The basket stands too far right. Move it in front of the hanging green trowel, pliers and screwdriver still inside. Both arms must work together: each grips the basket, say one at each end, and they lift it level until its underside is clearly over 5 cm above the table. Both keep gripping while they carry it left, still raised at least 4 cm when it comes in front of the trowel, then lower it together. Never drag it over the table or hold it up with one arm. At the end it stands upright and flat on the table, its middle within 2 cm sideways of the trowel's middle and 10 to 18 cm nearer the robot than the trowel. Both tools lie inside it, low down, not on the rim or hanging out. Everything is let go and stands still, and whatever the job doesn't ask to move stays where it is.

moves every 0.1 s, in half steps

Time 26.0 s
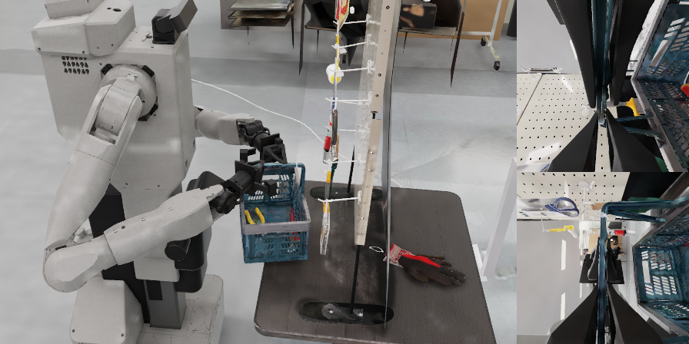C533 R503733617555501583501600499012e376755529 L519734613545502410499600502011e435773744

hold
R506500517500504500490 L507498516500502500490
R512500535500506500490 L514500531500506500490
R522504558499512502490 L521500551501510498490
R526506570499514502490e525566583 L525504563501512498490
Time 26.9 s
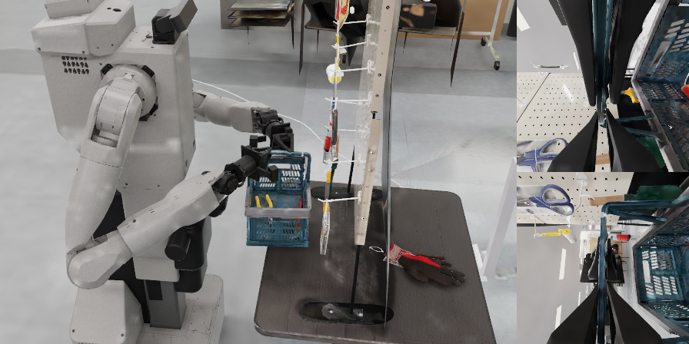C533 R509733636566500575502600499012e382771550 L525733630531501405499600501011e438764759

R524504559500512500490 L523506552500510500490
R529508563499514502490 L525512557502512501490
R524510559501512503490e517532578 L524512554502508501490
R515532538502508501490e496518554 L517536534
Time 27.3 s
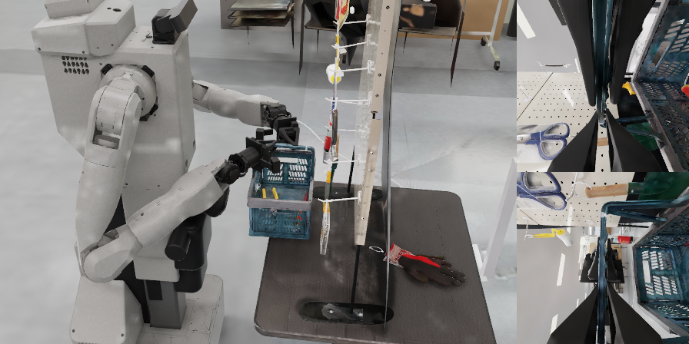C533 R514734647571499570503600498012e386776562 L528734639524500403501600500011e439759766

R510558519501506503490 L510560519502502501490
R504562512500504504490 L506568511
R502558507500502506490 L505560509
R501544503 L504546506
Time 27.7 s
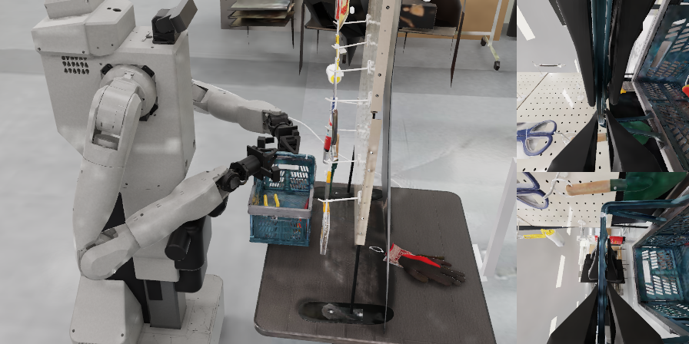C533 R514743648572499569502600499012e382776565 L529743641523500403500600500011e437760766

R501542503 L503540503
R501532503 L503534503
R501526503 L503530503
R501524503 L502526505
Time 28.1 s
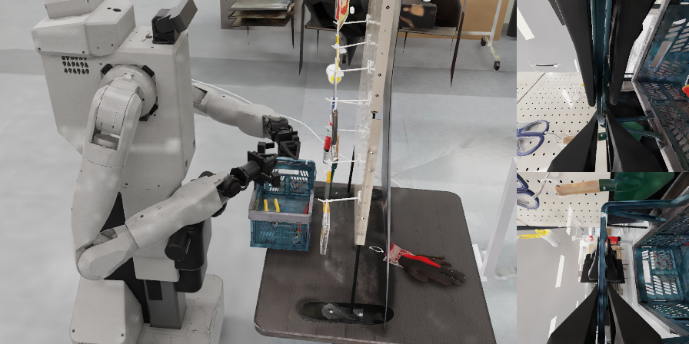C533 R515748648572500570502600499012e381776564 L529748641523500403500600500011e435761765

R500524504 L500526504
R500524504 L500526504
R501520503 L501520503e501494509
R499520502 L501520503e503492510
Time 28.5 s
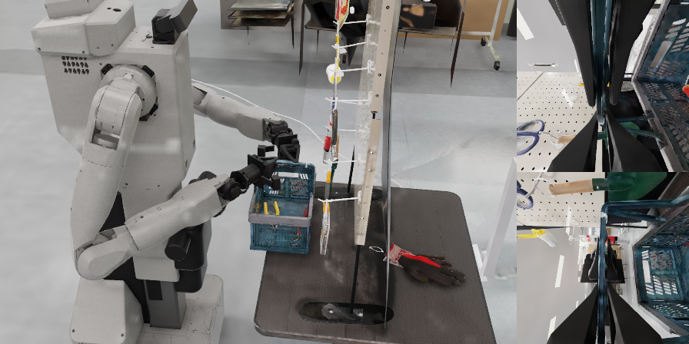C533 R515751648572500570501600499012e380776564 L529751641523500403500600500011e435761765

R501520503 L499522502
R501514503 L501516503
R501510503 L503512503
R501508503 L501508503
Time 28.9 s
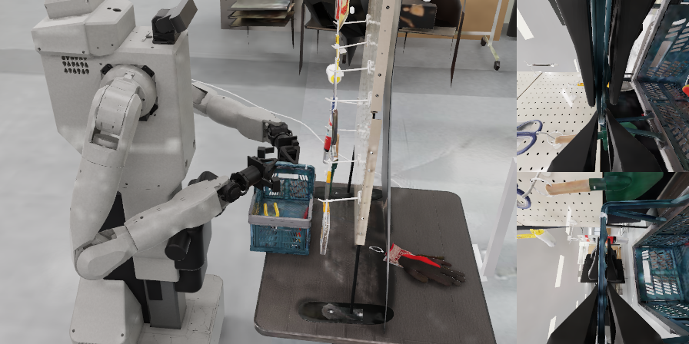C533 R515752648572500570501600499012e380776564 L529752641523500403500600500011e435760766

R501506503 L501508503
R501508503 L501508503
R501506503 L501508503
R501506503 L499508502
R500504500 L499508502
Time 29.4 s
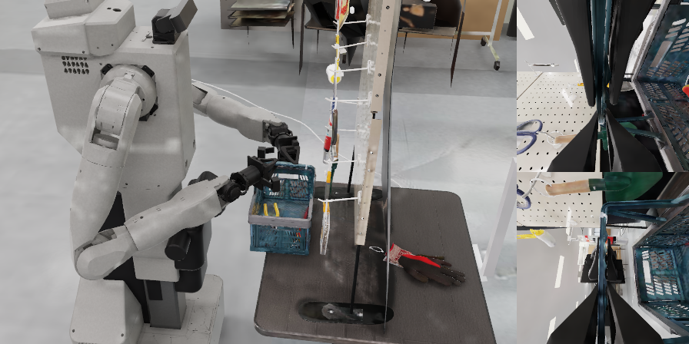C533 R515753649572500569501600499012e380776564 L529753641523500403500600500012e435760766

R499504502 L500506500
L500506500
L498506499
L500504500
L500504500
L498504499
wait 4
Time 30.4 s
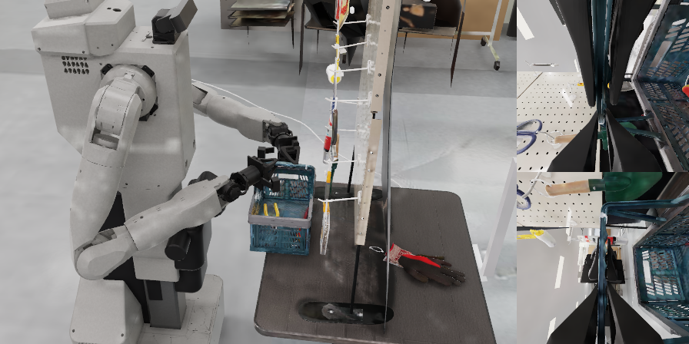C533 R515753649573500569501600499012e380776564 L529753641523500403500600500011e435760766

R500500500498500499540 L499502502500500500540
R498500499498500499540 L499502502500500500540
R497500497498500499540 L498500506500500500540
R495498491498500499521 L500502511502500501521
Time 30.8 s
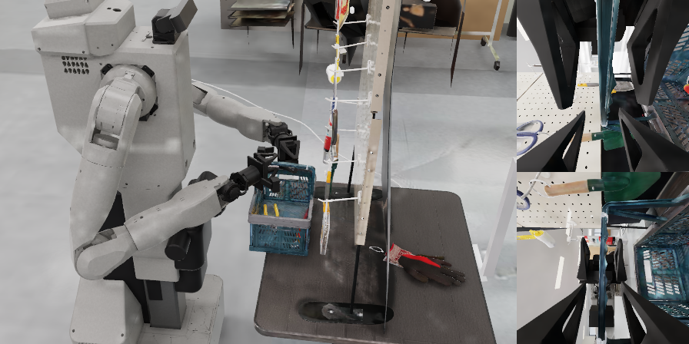C533 R514753649573500569501600499056e379775563 L529752641523500403501600500055e435760767

R475500475498500499507 L495502535500500500507
R459498456 L488504558
R450502446 L484512569e475450563
R460502450 L481516559e481450559
